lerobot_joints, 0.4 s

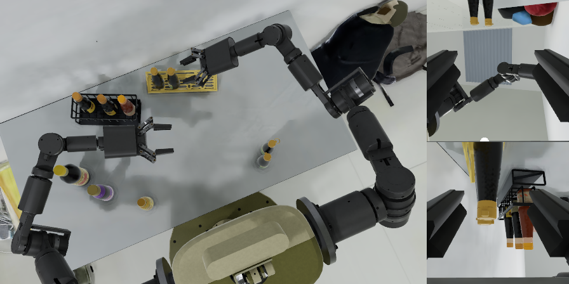R joints -37 77 58 -46 81 70 108, 608 -72 154, 20 77 -60, -97 25 0, 55. L joints -131 -69 140 -78 -117 70 -99, 393 58 243, -28 -93 -24, 96 -29 0, 63. Camera 121 34 1503, 17 -7 -98, -39 -92 0
{"right_j1.pos": -36.6, "right_j2.pos": 77.3, "right_j3.pos": 58.5, "right_j4.pos": -46.0, "right_j5.pos": 81.0, "right_j6.pos": 70.3, "right_j7.pos": 108.3, "right_grip.pos": 70, "left_j1.pos": -131.3, "left_j2.pos": -68.9, "left_j3.pos": 140.4, "left_j4.pos": -77.8, "left_j5.pos": -116.7, "left_j6.pos": 69.5, "left_j7.pos": -99.1, "left_grip.pos": 81}

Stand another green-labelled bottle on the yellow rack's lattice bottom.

{"right_j1.pos": -48.5, "right_j2.pos": 56.6, "right_j3.pos": 55.2, "right_j4.pos": -60.9, "right_j5.pos": 98.5, "right_j6.pos": 91.5, "right_j7.pos": 86.6, "right_grip.pos": 71, "left_j1.pos": -131.3, "left_j2.pos": -68.9, "left_j3.pos": 140.4, "left_j4.pos": -77.8, "left_j5.pos": -116.7, "left_j6.pos": 69.5, "left_j7.pos": -99.1, "left_grip.pos": 81}
